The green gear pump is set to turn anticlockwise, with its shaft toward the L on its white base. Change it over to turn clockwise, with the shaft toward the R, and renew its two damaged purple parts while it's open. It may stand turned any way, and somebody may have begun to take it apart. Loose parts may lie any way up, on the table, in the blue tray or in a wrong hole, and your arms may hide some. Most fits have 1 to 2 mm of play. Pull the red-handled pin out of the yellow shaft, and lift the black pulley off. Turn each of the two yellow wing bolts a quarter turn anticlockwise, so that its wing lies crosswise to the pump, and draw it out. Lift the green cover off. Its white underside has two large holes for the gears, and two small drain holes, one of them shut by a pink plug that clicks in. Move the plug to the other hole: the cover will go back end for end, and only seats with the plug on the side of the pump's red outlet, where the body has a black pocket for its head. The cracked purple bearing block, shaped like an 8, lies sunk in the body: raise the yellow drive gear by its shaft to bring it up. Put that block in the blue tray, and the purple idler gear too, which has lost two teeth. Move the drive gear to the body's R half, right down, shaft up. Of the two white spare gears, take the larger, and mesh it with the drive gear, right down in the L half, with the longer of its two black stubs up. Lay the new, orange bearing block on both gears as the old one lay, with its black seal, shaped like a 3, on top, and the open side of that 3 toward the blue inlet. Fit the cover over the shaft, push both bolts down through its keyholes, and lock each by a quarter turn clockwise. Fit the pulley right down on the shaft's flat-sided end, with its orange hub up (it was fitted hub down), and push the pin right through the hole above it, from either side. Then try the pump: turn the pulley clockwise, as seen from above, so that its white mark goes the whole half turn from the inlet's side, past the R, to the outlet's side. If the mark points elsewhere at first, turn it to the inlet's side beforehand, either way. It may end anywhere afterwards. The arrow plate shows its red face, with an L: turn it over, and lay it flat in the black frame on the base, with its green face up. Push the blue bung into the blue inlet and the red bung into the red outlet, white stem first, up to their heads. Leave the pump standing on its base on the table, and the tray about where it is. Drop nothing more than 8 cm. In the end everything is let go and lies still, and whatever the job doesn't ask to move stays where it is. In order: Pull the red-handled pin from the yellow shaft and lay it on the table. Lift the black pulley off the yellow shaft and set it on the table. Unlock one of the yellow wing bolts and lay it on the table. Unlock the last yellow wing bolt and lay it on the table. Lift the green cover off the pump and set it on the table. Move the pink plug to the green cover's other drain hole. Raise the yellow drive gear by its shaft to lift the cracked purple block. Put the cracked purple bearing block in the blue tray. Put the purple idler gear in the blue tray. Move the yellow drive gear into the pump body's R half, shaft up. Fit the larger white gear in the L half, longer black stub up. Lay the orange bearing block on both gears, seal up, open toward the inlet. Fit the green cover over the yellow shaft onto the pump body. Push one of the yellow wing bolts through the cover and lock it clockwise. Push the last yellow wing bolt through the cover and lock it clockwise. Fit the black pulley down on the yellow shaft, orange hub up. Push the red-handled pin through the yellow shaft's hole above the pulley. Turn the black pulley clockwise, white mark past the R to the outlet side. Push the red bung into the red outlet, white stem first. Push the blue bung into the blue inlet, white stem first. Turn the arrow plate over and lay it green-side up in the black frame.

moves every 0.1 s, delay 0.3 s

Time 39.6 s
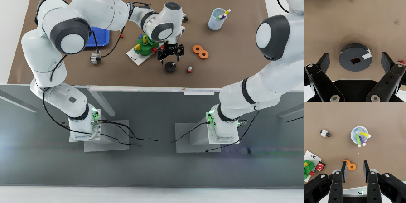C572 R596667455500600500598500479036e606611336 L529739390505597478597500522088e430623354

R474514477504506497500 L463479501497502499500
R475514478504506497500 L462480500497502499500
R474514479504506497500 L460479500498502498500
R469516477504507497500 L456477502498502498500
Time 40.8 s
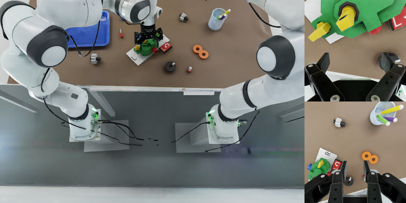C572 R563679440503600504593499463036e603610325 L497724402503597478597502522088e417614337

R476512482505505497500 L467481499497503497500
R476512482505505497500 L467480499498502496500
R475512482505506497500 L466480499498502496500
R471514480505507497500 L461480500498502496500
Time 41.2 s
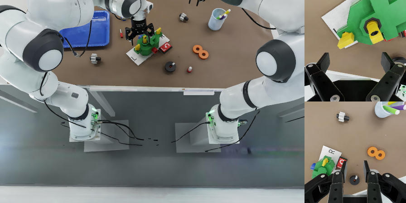C572 R553683436505600506591498459036e601610324 L486720406503597477597503522088e414613333

R477511484505505497500 L468482498498503496500
R475512484505505497500 L467482499498503496500
R473514485505506497500 L466482499498503496500
R468516484505507497500 L462481501498503497500
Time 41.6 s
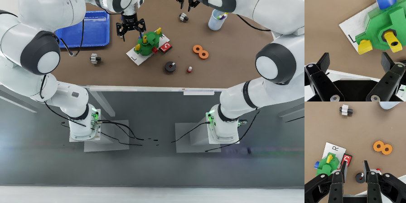C572 R543687431506600507589498454036e600610323 L475717410503597477597503523088e412612329

R474514488504505498500 L469483500498503497500
R471516489504505498500 L467483501499503497500
R470517490504506498500 L464483502499503498500
R465518488504506498500 L459483503499504498500
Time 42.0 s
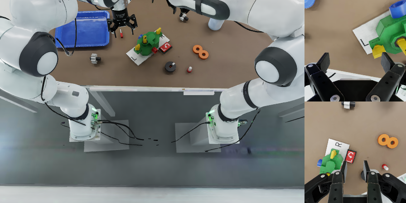C572 R534690426508599510586498449036e599610323 L464714413504597476597502523088e410612326

R471515490503505498500 L466485501499504498500
R468514490504505498500 L465485502499504498500
R466514491504506498500 L463484503499504499500
R460514489504506498500 L458483505499504499500
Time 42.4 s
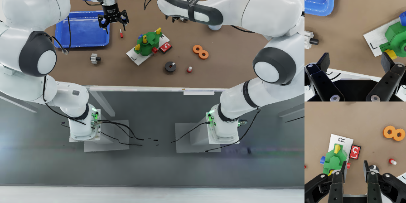C572 R525694421510599511583497444036e597610325 L454711417505597476597501524088e409611325

R466511493503505499500 L468484503500504498500
R464512492503505499500 L472484503500504498500
R463513493503505499500 L474485502499504498500
R458515490503506499500 L473485502499504499500
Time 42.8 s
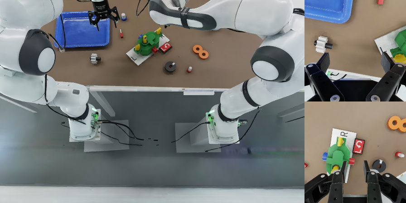C572 R516698416513598513580497440036e594611328 L442709420505597476597501524088e408611324

R466512492503505499500 L480486501499504498500
R465512491503505499500 L485488500499504498500
R464513491503506498500 L490489498499504498500
R459514488503507498500 L491490498499505499500
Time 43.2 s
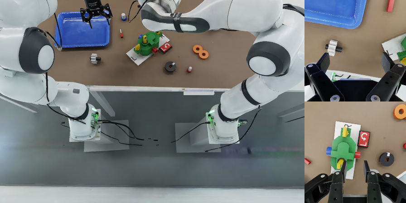C572 R506702413514598514577498436036e591612334 L434708423505597476597501524088e407611324

R467511490502505498500 L493490497499505499500
R466512489501505498500 L496490497499504498500
R467512490502506497500 L498490496499504498500
R466511489502506497500 L499491496499504498500
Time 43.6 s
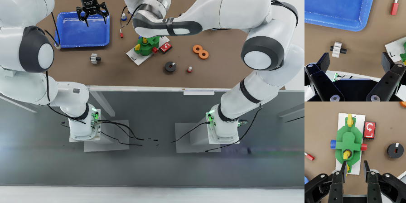C572 R495706409515598516573500432036e587615339 L431707423504597476597501524088e406611324

R469510490502505497500 L500491496499504498500
R474512493502504498500 L500491496499504498500
R480513496502504498500 L500491496499504498500
R485513498502503498500 L500491496499504498500
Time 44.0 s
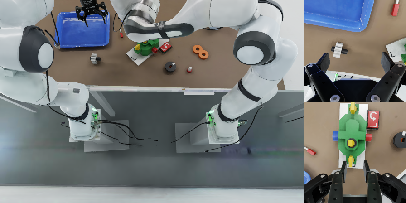C572 R486710405517597516570500429036e582618345 L431707424505597477597501524088e406611324

R488511499502503498500 L500491496499504498500
R490509499502503498500 L500492496499503498500
R492507499502502498500 L501494497
R495507501502502498500 L502496497
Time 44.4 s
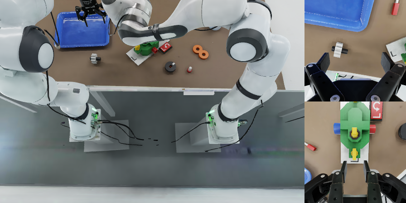C572 R482713404517597516569500427036e578621348 L431706423505597476597501523088e406611324

R498507502 L503498497
R500508503 L503499498
R500507503 L503499498
R500505503 L503499498
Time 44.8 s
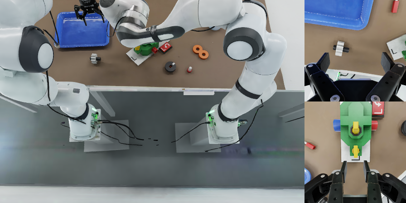C572 R480716403518597516568500426036e576622350 L430705423505597475598501521088e406611324

R499504503 L503499498
R499502503 L503499498
R499502503 L503499498
R499502503 L503500498
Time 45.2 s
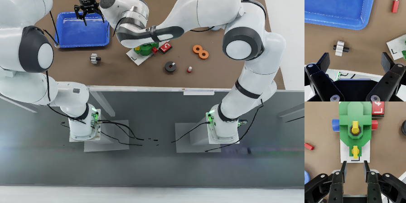C572 R480717403518597515567499426036e576623351 L430705423505597475598500521088e406611324

R499502503 L503500498
R499502503 L503500499
R499502503 L503501499
R499502502 L503501499
R499501501 L503501499
L503501499
L503501499
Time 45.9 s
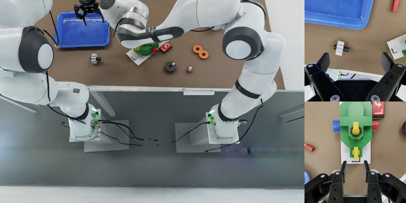C572 R480718404519597517567500426036e576623351 L430704423505597475598500520088e406611324

L503501499
L503501499
L502501499
hold
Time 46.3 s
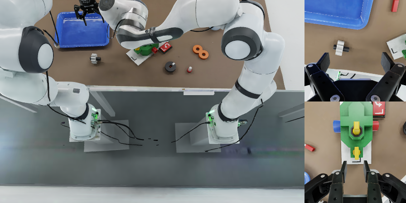C572 R480718404519597518567501426036e575623351 L430704423505597475598500520088e406611324

hold
hold
hold
hold
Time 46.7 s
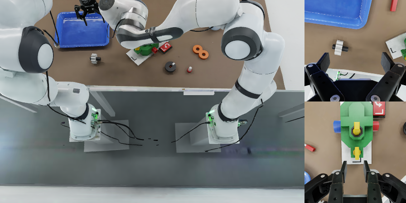C572 R480718404519597517567500425036e575623351 L431705422506597475598500521088e406611324

R501503499499499500500
R503506499
R505513500
R506518501
R506518502
R506518502
R504517502
R504515502
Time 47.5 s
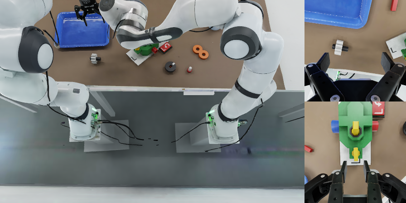C572 R481721404521596516567498425036e575624352 L431705422506597475598500521088e406611324

R504512502
R504512502
R504512502
R503510502
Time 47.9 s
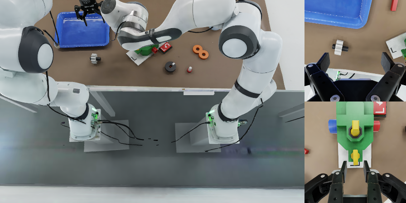C572 R482725405521596516567498426036e574625353 L431705422506597475598500521088e406611324

R503510501
R503509501
R503508501
R502506501
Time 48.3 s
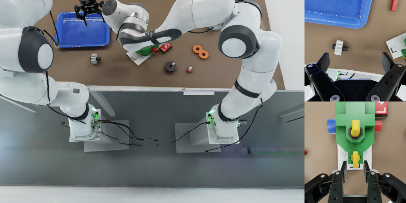C572 R482727405521596516567498426036e574625353 L431705422506597475598500521088e406611324

R502505501
R502504501
R502504501
R502504501
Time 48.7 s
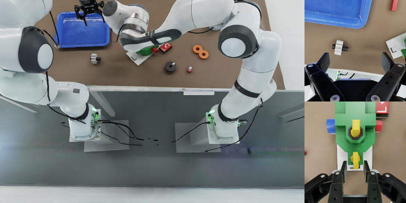C572 R482728405521596516567498426036e574625354 L431705422506597475598500521088e406611324

R502504500
R503503500
R504501500
R504499501
R503498501
R503498501
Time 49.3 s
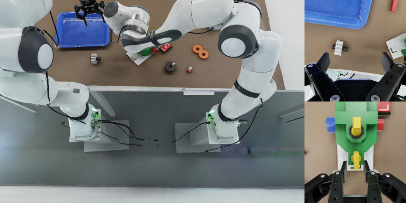C572 R482729405520597516567499426036e574625354 L431705422506597475598500521088e406611324

R504498500
R504497500
R503497499
R503497499
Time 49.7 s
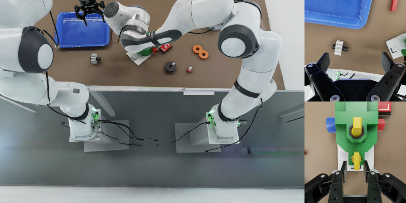C572 R482730405519597516567499426036e574625354 L431705422506597475598500521088e406611324

R503497499
R503497499
R503497499
R503497499
R504497500
R503497499
R502498499
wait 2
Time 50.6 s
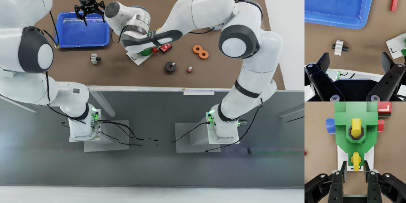C572 R483729406519597517567500426036e575625353 L431705422506597475598500521088e406611324

hold
R499500499500499500464
R499500499500499500464
R499499499500499500464
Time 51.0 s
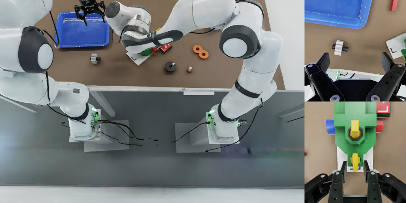C572 R483729405519597517567500426036e575624353 L431705422506597475598500521088e406611324

R500499500500499500480
R500499500500499500489
R500499500500499500489
R500499500500499500489
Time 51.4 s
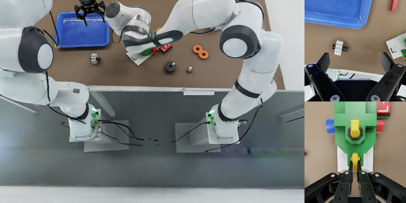C572 R483729405519597517567500426010e575624353 L431705422506597475598500521088e406611324

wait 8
R500500500500498500490
R500500499500496500490
R501500499500491500490
R501500499500487500490
R501500499500481500490
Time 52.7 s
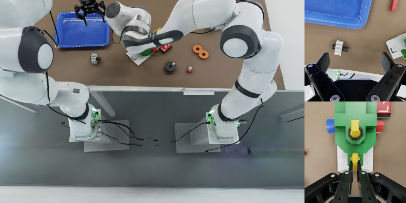C572 R483729405519597518569500427010e575624352 L431705422506597475598500521088e406611324

R501500499500477500490
R502500498500475500490
R502500498500474501490
R502499498500473501490
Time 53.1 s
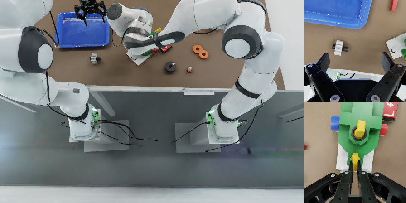C572 R483729405516597520578500438010e577623352 L431705422506597475598500521088e406611324

R502499499500473501490
R502499499501473500490
R502499499501473500490
R502499499501473500490
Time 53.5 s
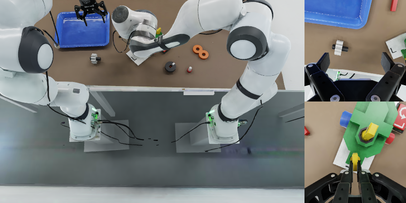C572 R483729405510597523592500462010e580621349 L431705422506597475598500521088e406611324

R502499499500473501490
R502499499500473501490
R502499499499473501490
R502499499499474501490
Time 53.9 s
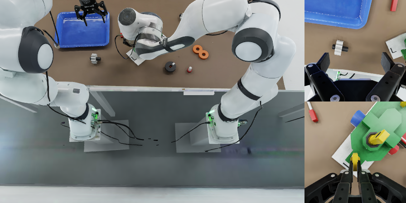C572 R484729405502597526600500494010e583618346 L431705422506597475598500521088e406611324

R502499500498474501490
R502499500498474501490
R501499500498475501490
R501499500498475501490
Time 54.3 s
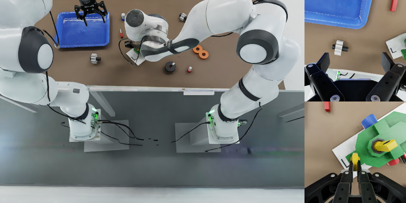C572 R484729405494596527597499524010e586616344 L431705422506597475598500521088e406611324

R501499500498475501490
R501499500498478501490
R501499500498480501490
R501499499498486501490
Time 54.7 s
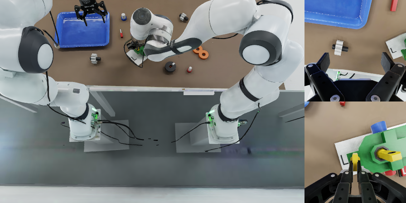C572 R484729406487596524586499551010e588615342 L431705422506597475598500521088e406611324

R500499499498491501490
R500499499498496501490
hold
hold
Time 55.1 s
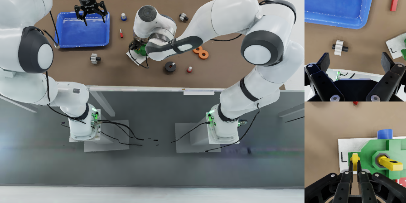C572 R485729406483596521575499567010e589615342 L431705422506597475598500521088e406611324

R500499499497501501490
R500499499497501501490
hold
hold
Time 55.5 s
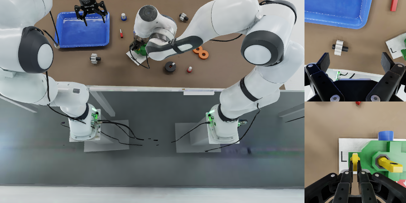C572 R485729406483596520573499568010e589615342 L431705422506597475598500521088e406611324

R500498499
R500498499
R500498499
R499498499
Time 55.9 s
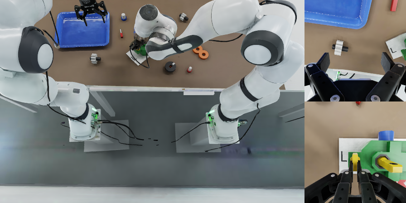C572 R485729406482597519573500568010e589615342 L431705422506597475598500521088e406611324

R499498499
R499498499
R500496499
R500494499
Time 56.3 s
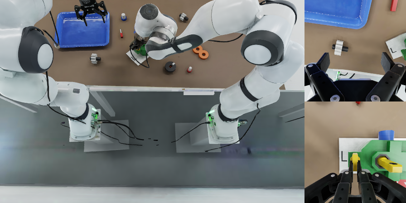C572 R485729406482597519573500568010e589615342 L431705422506597475598500521088e406611324

R501487500
R500480500
R501471499
R501465499
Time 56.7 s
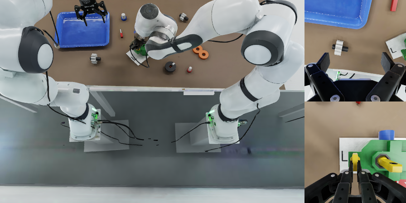C572 R485729406482597518573501568010e589614341 L431705422506597475598500521088e406611324

R501454500
R500446501
R510441507494504497490
R520440513488507496490
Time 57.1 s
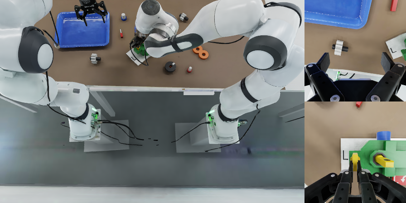C572 R485723406481597518573502568010e590613337 L431705422506597475598500521088e406611324

R529450521483510495490
R533461526479512495490
R522477521484509497490
R520486521482509497490
